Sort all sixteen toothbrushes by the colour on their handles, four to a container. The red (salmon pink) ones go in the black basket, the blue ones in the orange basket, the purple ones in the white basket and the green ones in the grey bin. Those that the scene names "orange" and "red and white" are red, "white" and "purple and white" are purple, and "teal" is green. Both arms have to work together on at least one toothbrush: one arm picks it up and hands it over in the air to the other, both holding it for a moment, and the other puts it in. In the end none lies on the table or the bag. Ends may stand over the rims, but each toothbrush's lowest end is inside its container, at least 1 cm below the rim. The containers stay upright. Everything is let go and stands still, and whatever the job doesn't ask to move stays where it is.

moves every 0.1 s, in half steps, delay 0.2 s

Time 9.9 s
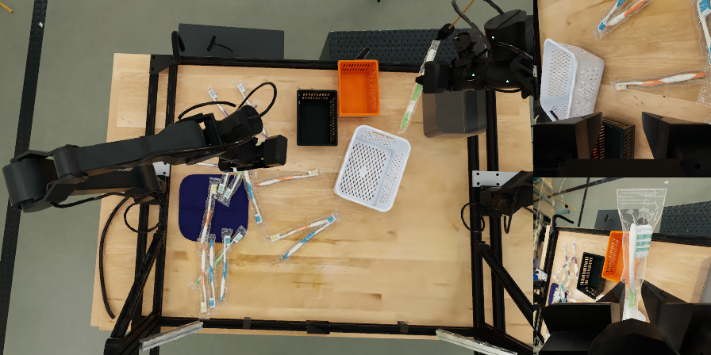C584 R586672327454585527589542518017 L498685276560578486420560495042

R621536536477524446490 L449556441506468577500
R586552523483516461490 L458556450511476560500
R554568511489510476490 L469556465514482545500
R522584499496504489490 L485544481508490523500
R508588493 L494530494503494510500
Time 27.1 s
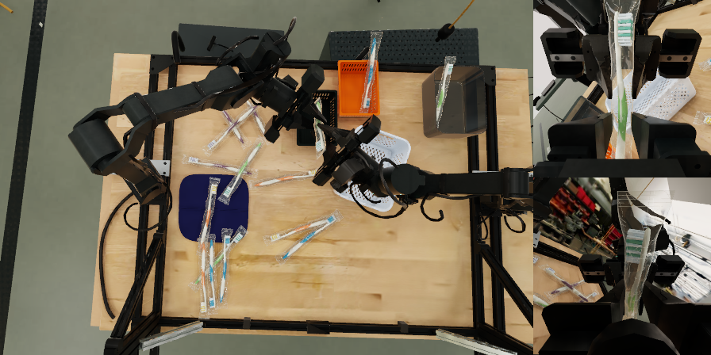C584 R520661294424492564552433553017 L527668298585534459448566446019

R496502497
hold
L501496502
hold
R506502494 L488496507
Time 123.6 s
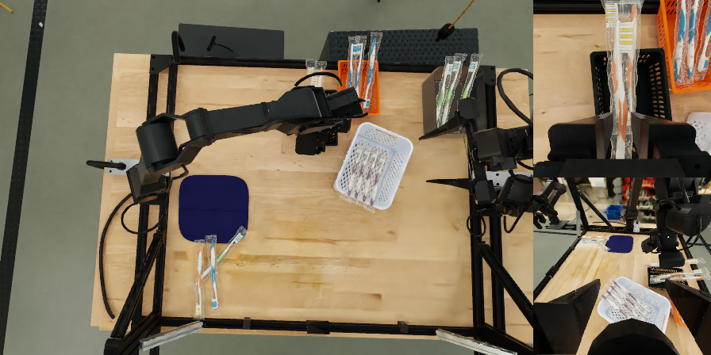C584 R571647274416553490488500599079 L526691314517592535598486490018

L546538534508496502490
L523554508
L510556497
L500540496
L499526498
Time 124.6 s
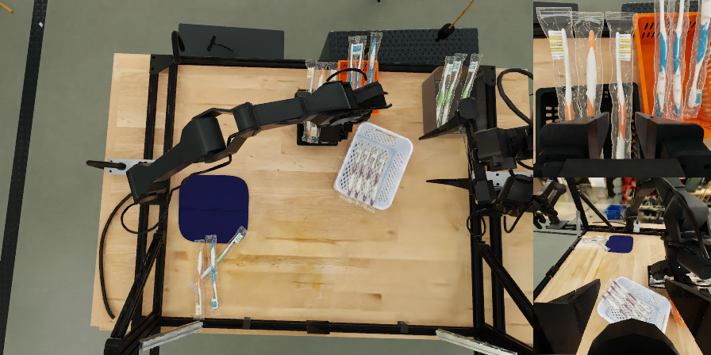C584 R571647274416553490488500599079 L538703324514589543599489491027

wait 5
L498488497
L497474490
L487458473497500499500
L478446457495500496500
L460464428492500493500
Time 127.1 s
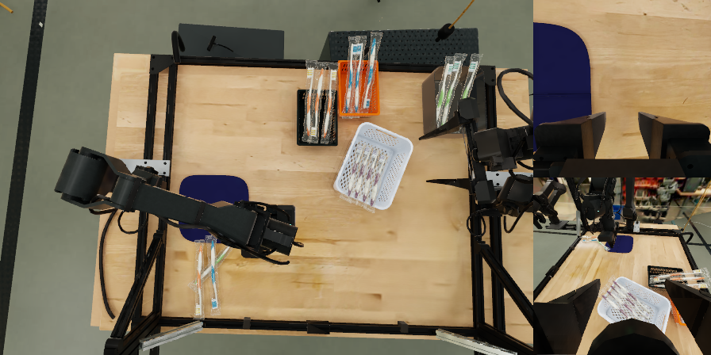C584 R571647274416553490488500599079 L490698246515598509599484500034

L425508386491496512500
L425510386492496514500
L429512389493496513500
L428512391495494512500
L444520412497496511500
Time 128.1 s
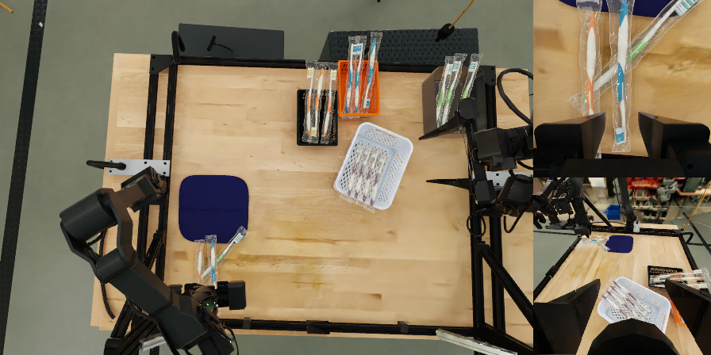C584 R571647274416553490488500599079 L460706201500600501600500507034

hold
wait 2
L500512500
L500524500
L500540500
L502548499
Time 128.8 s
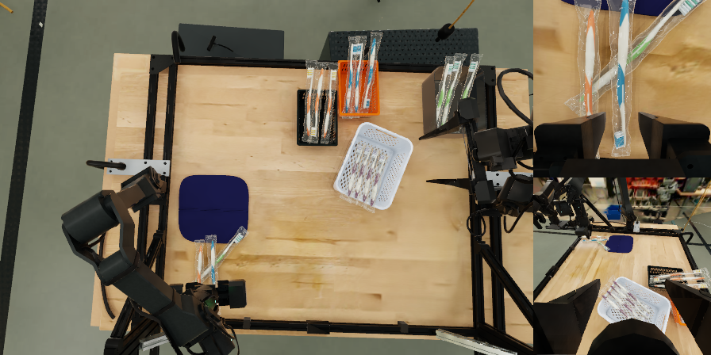C584 R571647274416553490488500599079 L460709201500600501600500508034

L500540500
L500526500
L501512502501500502466
L500504500501500502466
L500500500500500500478
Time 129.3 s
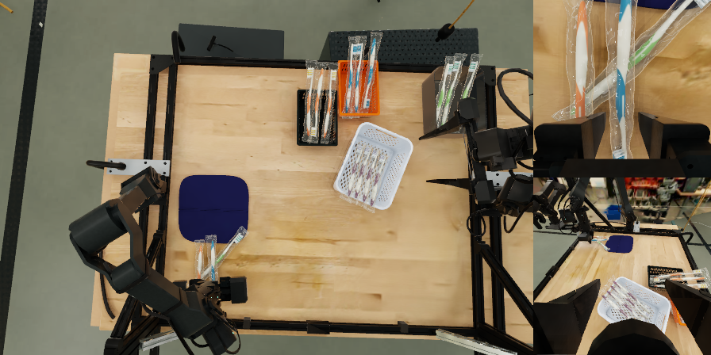C584 R571647274416553490488500599079 L460717201500600501600500508028

L500500500500500500483
L500500500500500500483
L500500500500500500483
L500486500
L500474500
L498450501
L500434500
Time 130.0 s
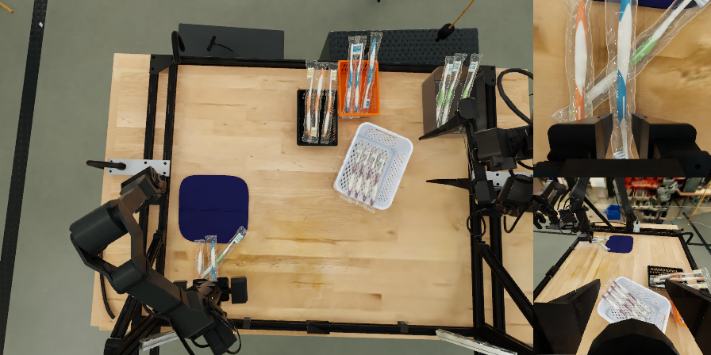C584 R571647274416553490488500599079 L460716201500600501600500508018

L499442503
L500460500
L500482500
L500492500
hold
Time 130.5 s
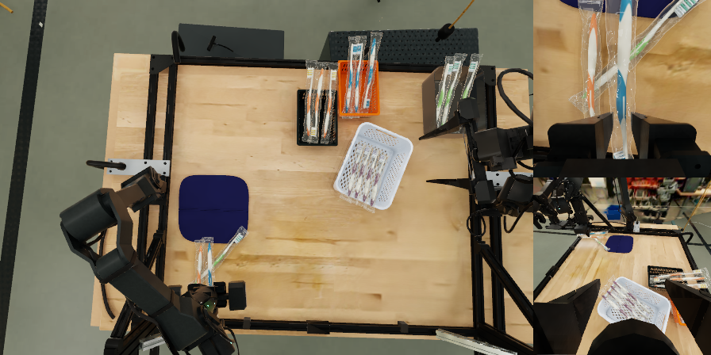C584 R571647274416553490488500599079 L460704201500600501600500508018

hold
L506490503497502495490
L512478509497506490490
L541460532492520470490
L567448554487530452490
R483504498491502505495 L590444576492536433490
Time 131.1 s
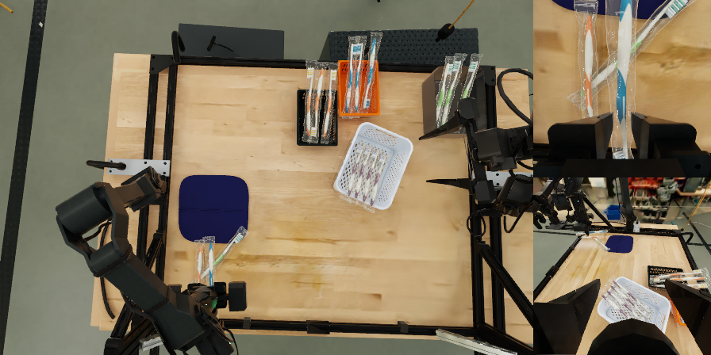C584 R571647274416553490488500599079 L462701202505600498600495504018

R467510493483504510495 L601444583498538423490
R430518482460502518483 L606444587511530418490
R404524476445502524485 L605444590522522417490
R384530473432496526483 L603444589533510420490
R378530470430492526491 L602442592538500421490
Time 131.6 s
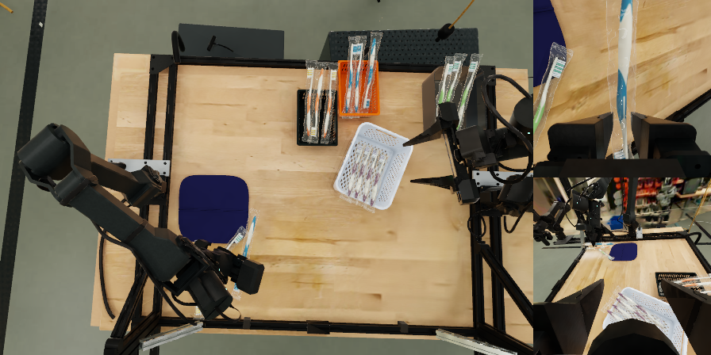C584 R561649272411543483490517598066 L486687221558580487577441475018

R382530470431486520495 L599442591547488428490
R386528468433482515500 L598442594551478435490
R404520471453484510500 L594446590552468446490
R415512472469488506500 L589450585552462453490
R433504474489492504500 L565462562539468467490
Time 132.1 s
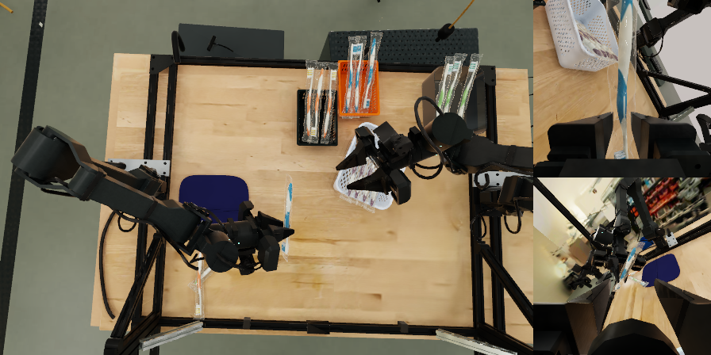C584 R531658265409511461477566572053 L512673243594531512533421448018

R445502476 L542474543525476479490
R463500484 L520488519510488490490
R475498489 L506500506
R488500495498502501460
R496500497498500501460
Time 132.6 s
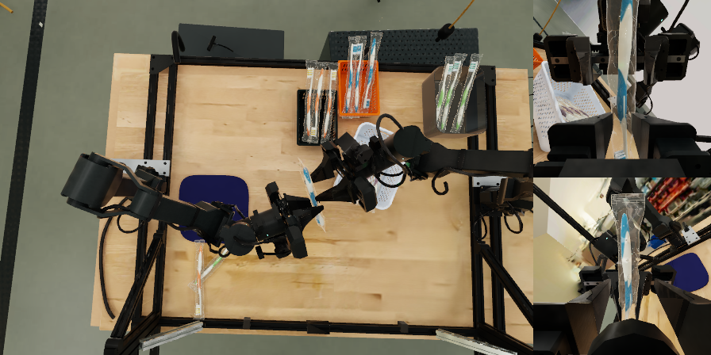C584 R517659260410505456473571565053 L525666255594504535527429435018

R500500500500500500460
R499500503500500500479
R499502503499500498483
R499502503499502498483
R499500503500502500483
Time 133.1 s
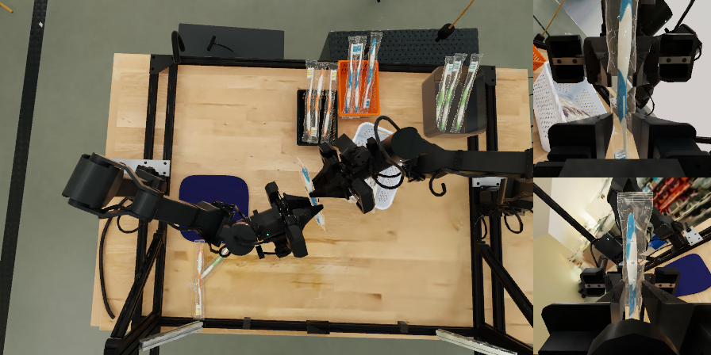C584 R516659259410504456472571564018 L525667255593504536528429436018

hold
hold
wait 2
L500500500501500502525
L500498500500500500525
L500498500500502500521
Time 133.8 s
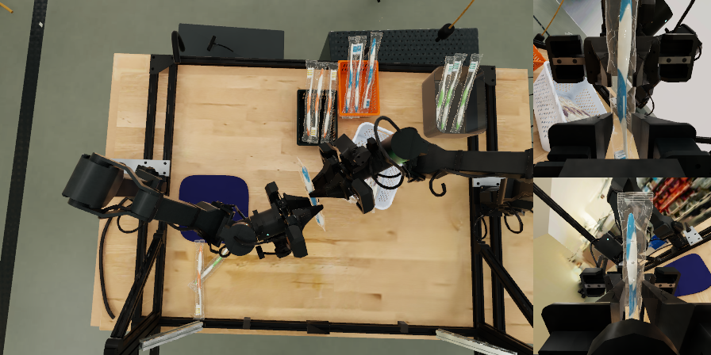C584 R516659259410505456472571564018 L525667255593504536528429436019

R502498495
hold
hold
hold
R506498503 L486502496
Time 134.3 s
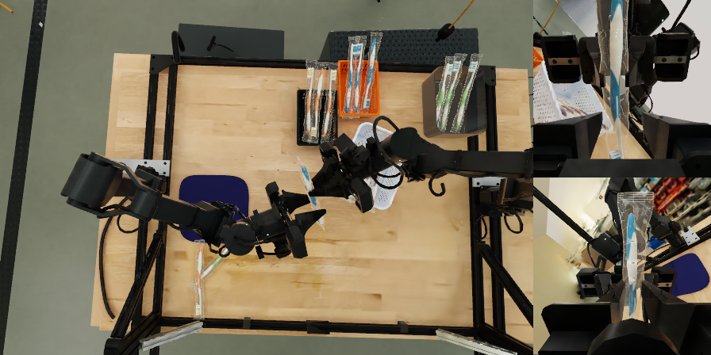C584 R516660259410505457473572565018 L525667255594504535527429435042

R514498508 L474500490
R518510536499510489490 L447508475495506507500
R520518560497520483490 L425512464490512515500
R513528598493536472490 L411532447480524534500
R506538618490548462490 L409546439473534550500
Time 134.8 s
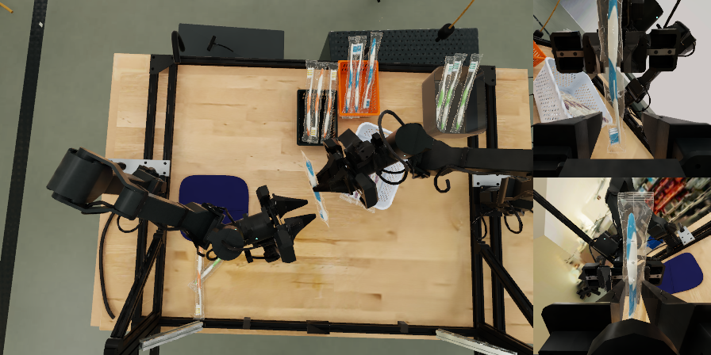C584 R519660264409508460478573565018 L517667251594508532527429436042

R510542632491556455490 L405554436467530564500
R519546636493556454490 L405560432466526574500
R530546632493554454490 L406554434468510578500
R537546633494554453490 L406558438474500581500
R550544630496552452490 L407556440484484582500
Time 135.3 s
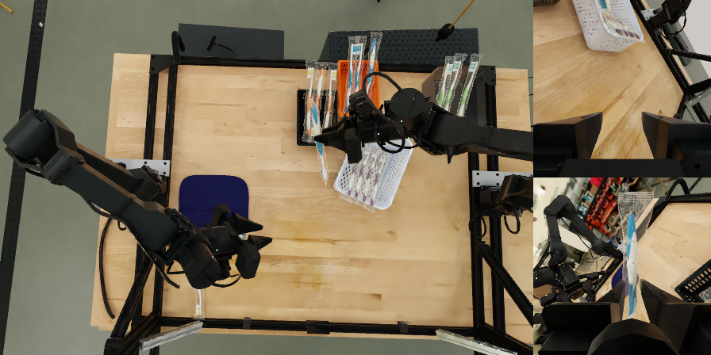C584 R523670294408539499531575558018 L493679236581558505551433446042

R559542625498550451490 L408556442491474583500
R570538621499550448490 L407552444504464578500
R575536618498550446490 L408550446512458576500
R587534611499546445490 L413548450524454567500
R594528608499544445490 L417544455531450560500
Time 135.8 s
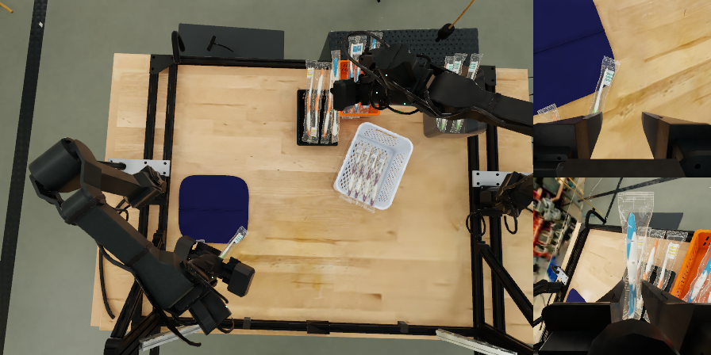C584 R537680325440574532580551532018 L470692222525596511592480467042

R595524596499540445490 L429546467530458545500
R594524587499538445490 L444546481526466534500
R569540553498526460490 L467538493515482519500
R547554526499516473490 L486528499504494507500
R518562504500506488490 L495512503
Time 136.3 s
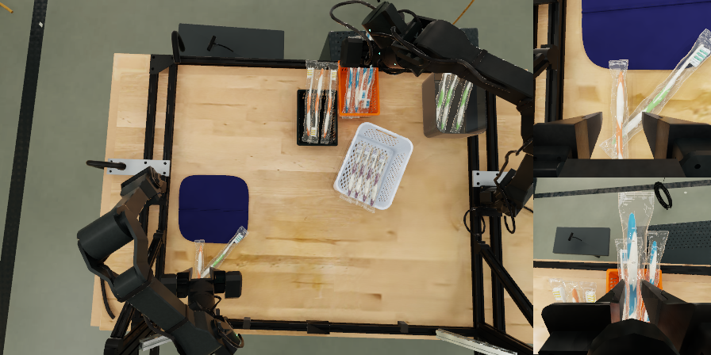C584 R560687349493590544600508500018 L453703214478592533597523502042

R507560496 L498504501
R500540496
R499524498
R500508500500500500514
R501502502500502500509
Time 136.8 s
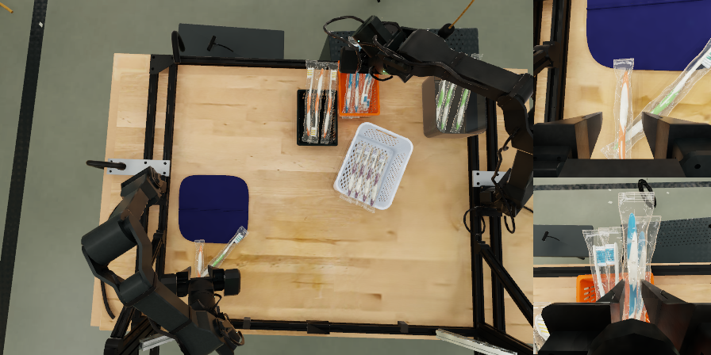C584 R563699350502590544600500495018 L451706214476591534597524504042

R502504499499502498507
hold
hold
hold
hold
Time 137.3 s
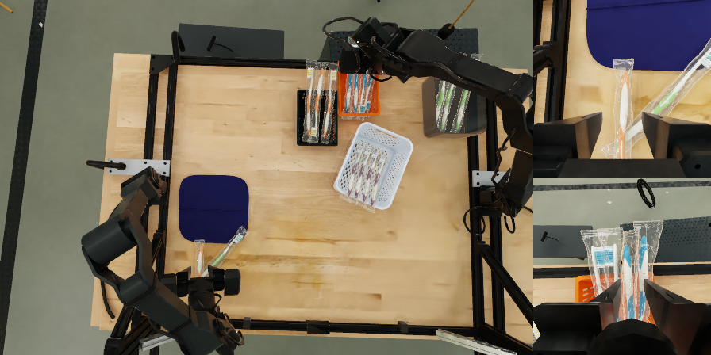C584 R563700350503590544600500494026 L451706214476591534597524504042

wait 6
R501486497 L497512504
R501474493 L495522507
R501450472499490503504 L491538512
R501430456498484505500 L489546513
R505424426497462511518 L489538513
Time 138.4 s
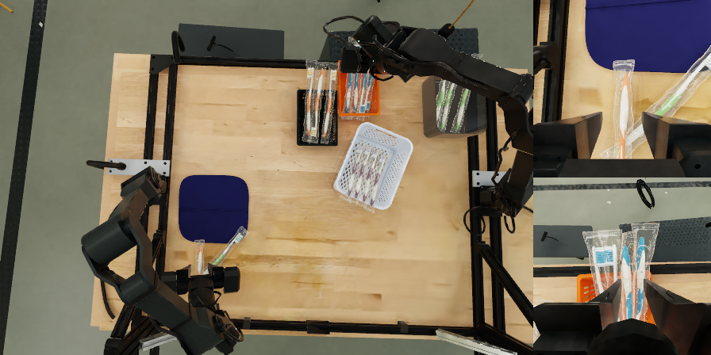C584 R564697349503590543600500495027 L451709215476591534597524504042

R507430407495446516516 L493524508
R510436391499430519526 L497510504500500500460
R510436387503426521518 L499504503502500499460
R511436384508422523524 L500500500502500499472
R510434382512420525516 L502500499500500500481
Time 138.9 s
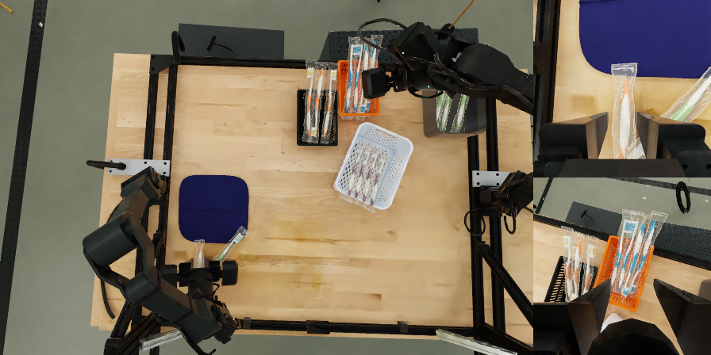C584 R565678329474589537593512535056 L449715217476591534597524503025

R512434381517422527513 L502500499500500500481
R512434381522422527505 L500500500500500500481
R513434383526424529500 L500488500
R513436383531424531500 L500476500
R512440390532432533500 L501450502
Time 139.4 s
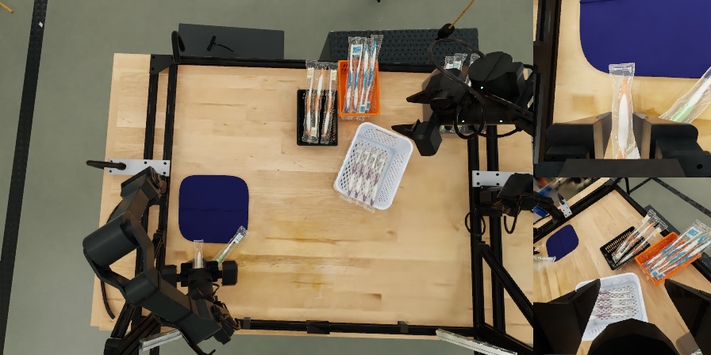C584 R568661299436575516546520587079 L449715217476591534597524504020

R511442397532436533500 L500432500
R509458426523454524500 L500442500
R507472450516470516500 L500460500
R503488477507486508500 L500480500
R502496492 L500492500
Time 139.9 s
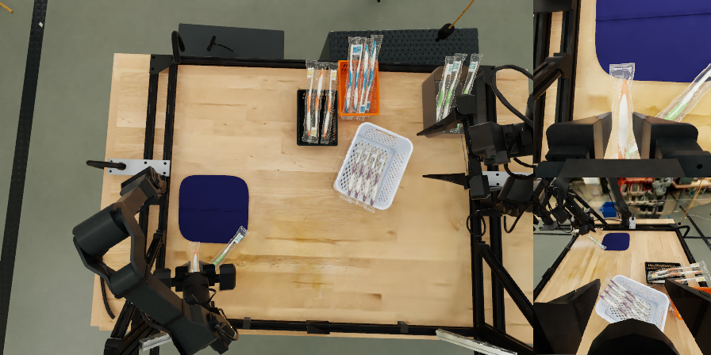C584 R570648276417555492492502600079 L449703217476591534597524504020

hold
hold
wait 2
L510492513499502498490
L519482526496502497490
L541464557493504492490
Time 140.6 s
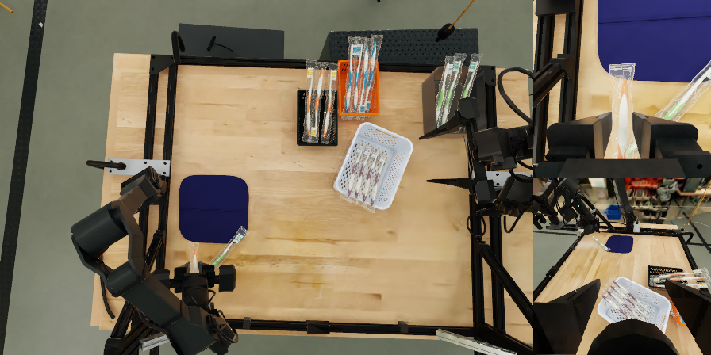C584 R571646274416553490488501599079 L449701218476591534597524504020

L554450580491506489490
L565446596492508486490
L571448602494508485490
L576452607497508483490
L576456607499508482490
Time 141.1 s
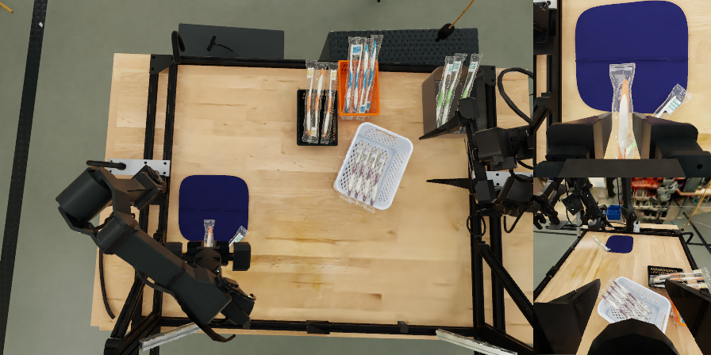C584 R571646274416553490488501599079 L461691234485595528599516498020

L576460607502508483490
L578462607504506482490
L580466611506504483490
L580468611509504483490
L580474611513504486490
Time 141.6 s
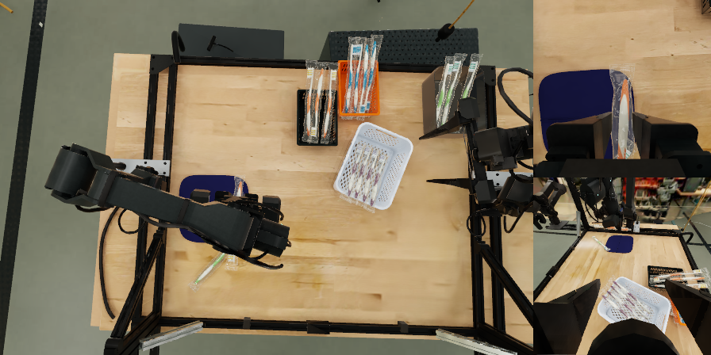C584 R571646274416553490488501599079 L480681261499596528600503492020

L579476612516504487490
L578480615516502488490
L578484615517500490490
L578488615521498493490
L579492612524498494490
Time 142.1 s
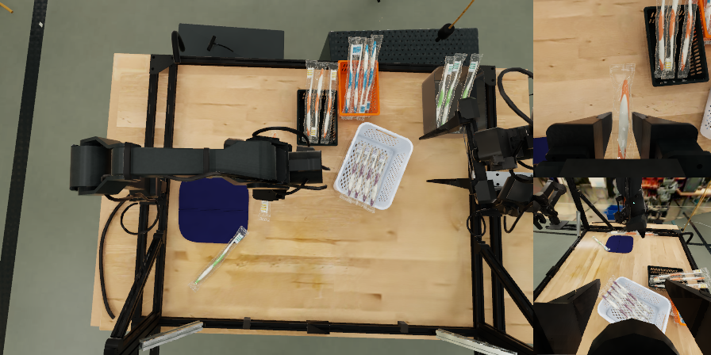C584 R571646274416553490488501599079 L500676289511592538599493489020

L577496613524496498490
L578500615525494500490
L577506613524492502490
L574512612525492504490
L568522602524492507490
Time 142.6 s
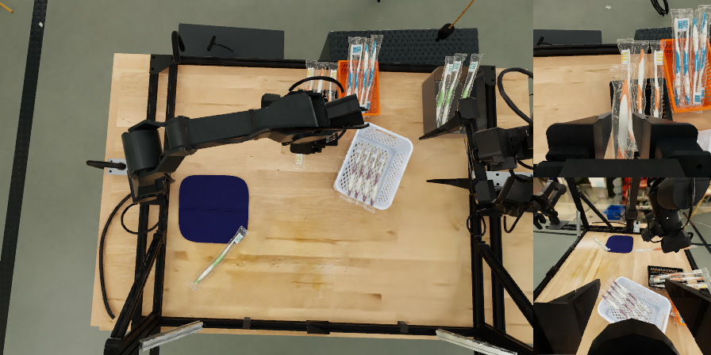C584 R571646274416553490488501599079 L520676317512582556599492490020

L563532593523490508490
L546552557515492506490
L529564527508494502490
L514564504
L505556497
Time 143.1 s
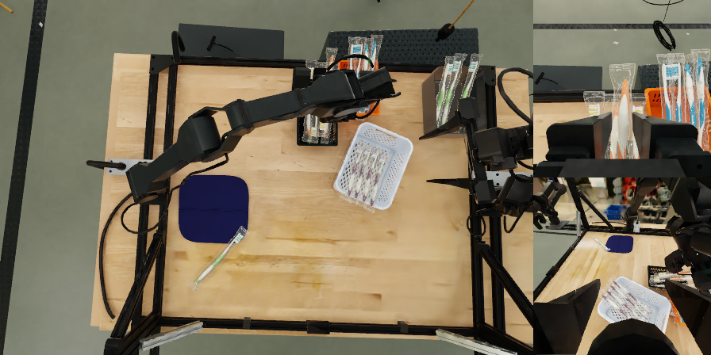C584 R571646274416553490488501599079 L535686338504572569600499495020

L501536497
L502522499
L500508500500500500514
L500504500501500502507
L500500500500500500505
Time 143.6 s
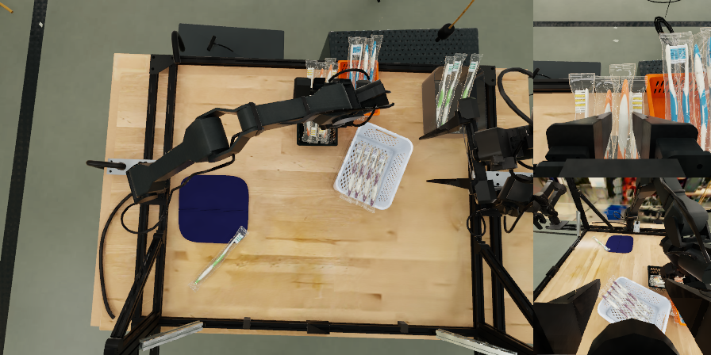C584 R571646274416553490488501599079 L536696338503572570600499496020

hold
hold
hold
hold
hold
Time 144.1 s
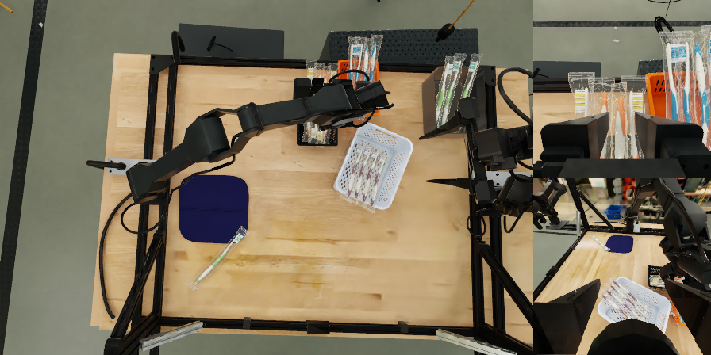C584 R571647274416553490488501599079 L536697338503571570600500496027

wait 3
L501488493
L499476487
L490462462497504499500
L481454442496508497500
L462474416489516497500
L447500401482520496500
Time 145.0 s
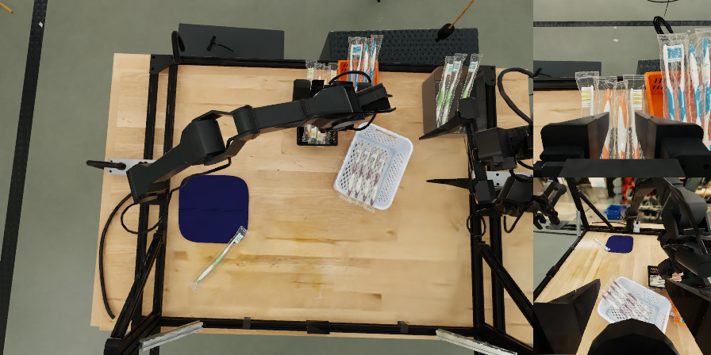C584 R571646274416553490488501599079 L534691333505572569600499494027

L437516391478524498506
L433522384477526499506
L428522384477524499508
L428522384476524502500
L430522383477524504505
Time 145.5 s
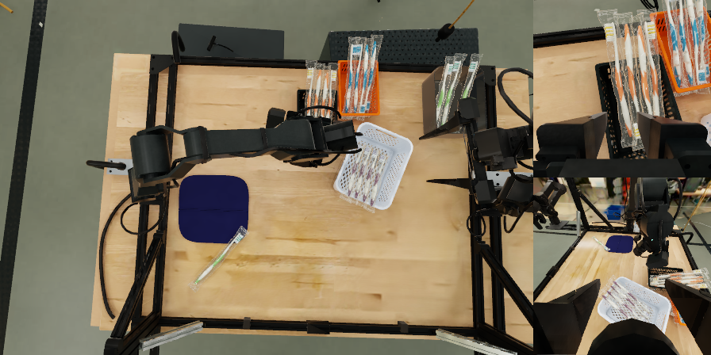C584 R571646274416553490488501599079 L520691307517582554597495477033

L431520385477524504500
L428522384477524508500
L428520384477522508500
L426520383479520512500
L426520383479520512500
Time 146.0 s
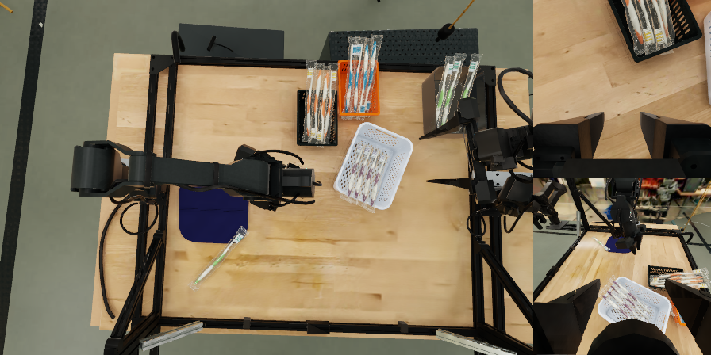C584 R571646274416553490488501599079 L502695278523592533591492459038

L426520383480520513500
L426520383481520515500
L426518383482520517500
L426518383485518518500
L427518385486516519500
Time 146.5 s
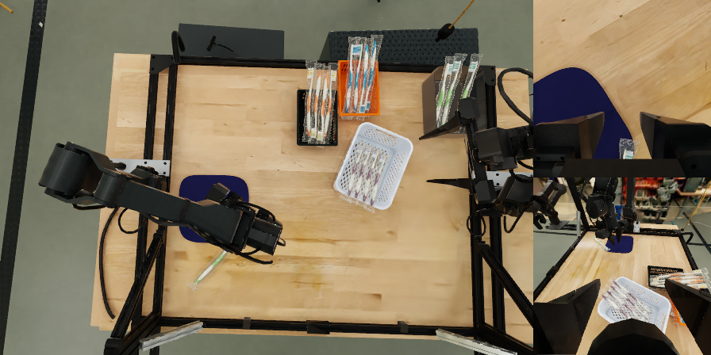C584 R571646274416553490488501599079 L483699249516598513584494445038

L425518386486518519500
L440526410491514517500
L454534430493510513500
L479534462497504506500
L492528486
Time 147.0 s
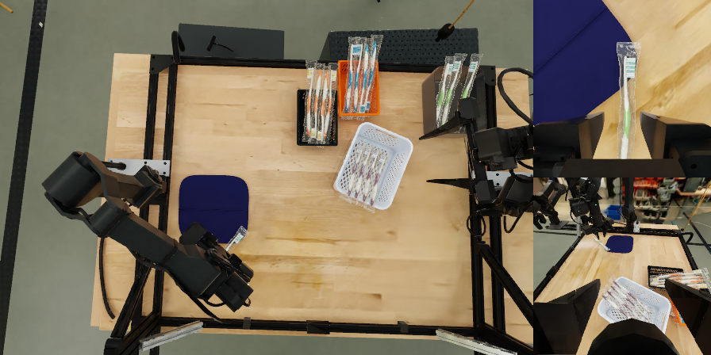C584 R571646274416553490488501599079 L466704223502600502576500435038

L499514498
L500504500
hold
hold
L500514500
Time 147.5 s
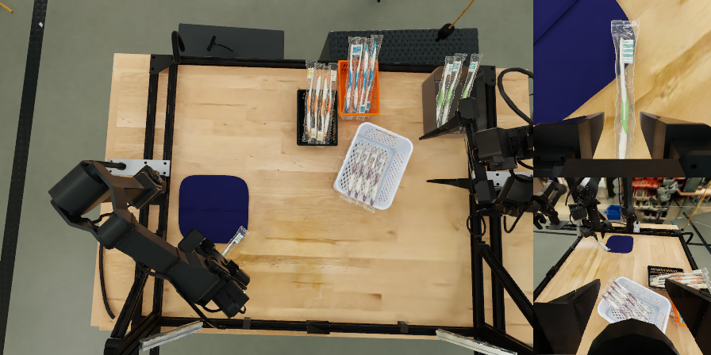C584 R571646274416553490488501599079 L464709220500600501575500434038

L500524500
L500538500
L502546499
L500538500
L500524500
L500510500500502500462
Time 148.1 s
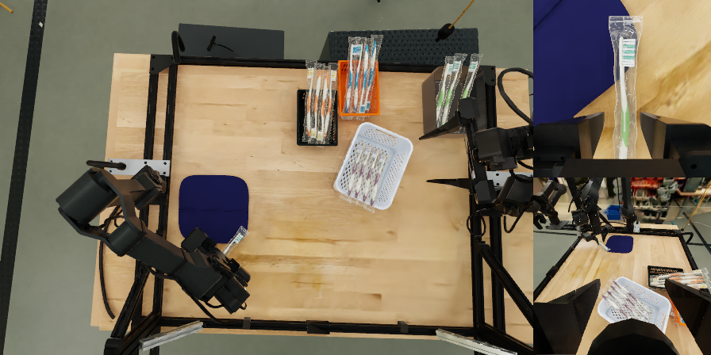C584 R571646274416553490488501599079 L464716220501600501575500434038

L497506504501502502462
L500500500500500500474
L500500500500500500484
L497502502501500502484
L497502502501500502484
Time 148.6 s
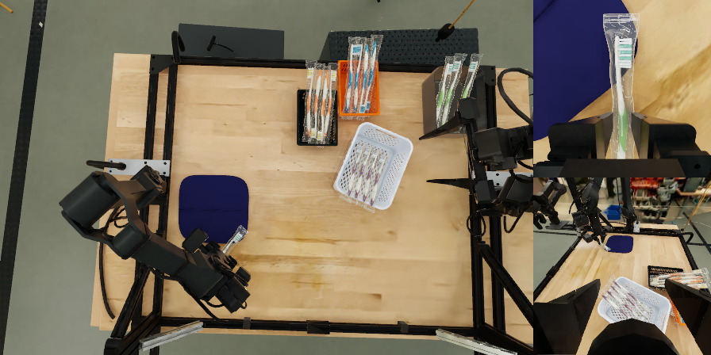C584 R571647274416553490488501599079 L464718220500600501575500434018

hold
hold
L498488501
L498474501
L501444502
L503420501
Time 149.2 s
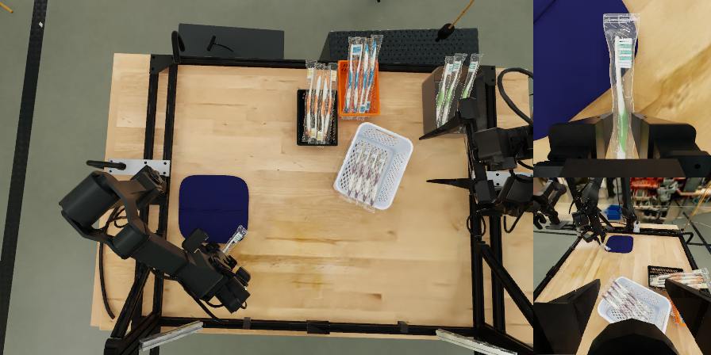C584 R571647274416553490488501599079 L464716220500600502575501434018

L520414516494500485490
L536420532490502474490
L565432555485500456490
L584440572482500444490
R485510502492500502495 L595448584488498433490
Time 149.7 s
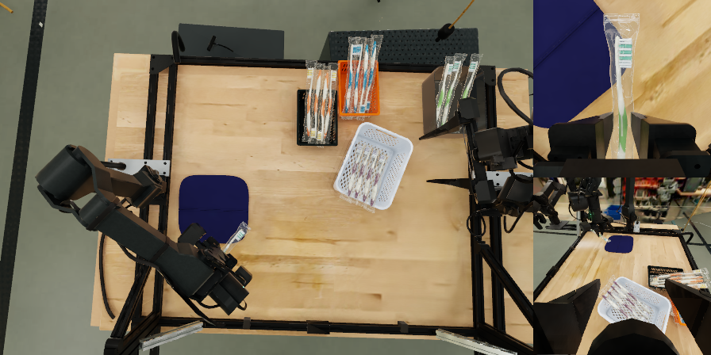C584 R571647274416553490488501599079 L469698224511599497575489434018

R470516503482498505495 L596446586493494430490
R438538505461496508483 L593444585499490429490
R413550505444492511485 L593442588505488431490
R398562506434488509483 L592444586510484432490
R394564507432484506491 L591444589513478433490
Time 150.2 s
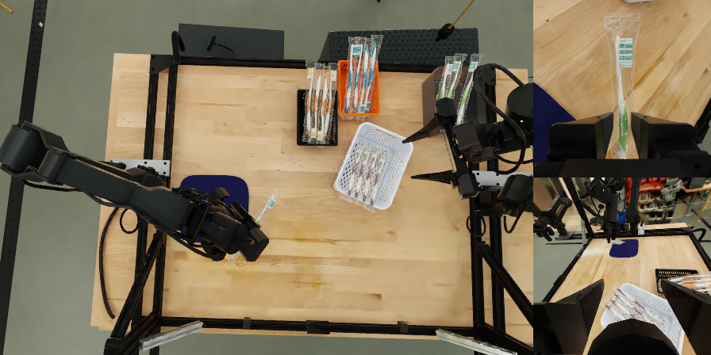C584 R562652275414546479486518597066 L492685245563577491558446439018

R395564504436480501495 L588444588518472435490
R398558502442478498500 L587444591521468435490
R413544491460484497500 L583446582524466441490
R428532483474488499500 L574450580523464446490
R442518475488494500500 L555464557518472462490
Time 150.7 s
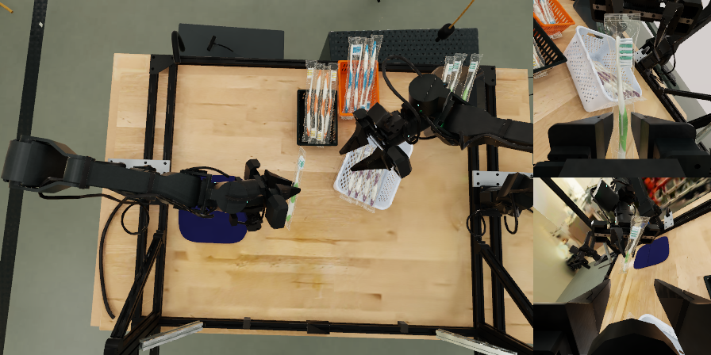C584 R536668276418524448474565571053 L515673266594531516534429438018

R451512474 L536476540511480475490
R467504477 L518486515505490488490
R479504487 L507494505
R489502497500502500460
R495500498500502500460
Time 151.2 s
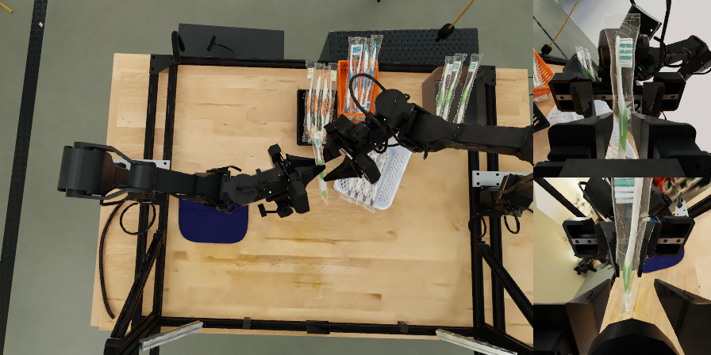C584 R524672270420521443472571565053 L526666277594505535528429435018

R498500501500500500460
R500500500500500500479
R499502503500500500483
R499502503500502500483
R499500503500502500483
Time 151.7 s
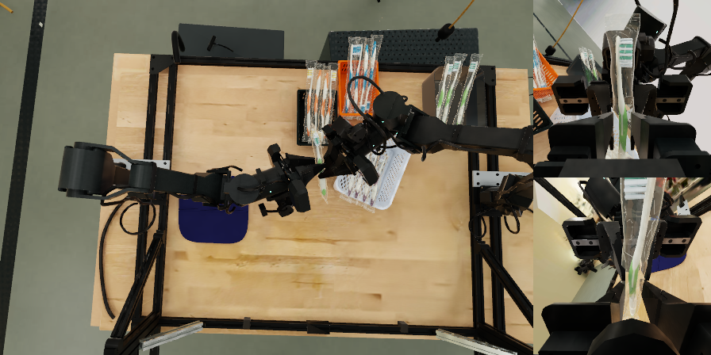C584 R523672270420520443471571565018 L526667277593506536529429436018

hold
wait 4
L499500498500502500525
L499502498500502500525
L499500498500500500521
R502500495 L499506503
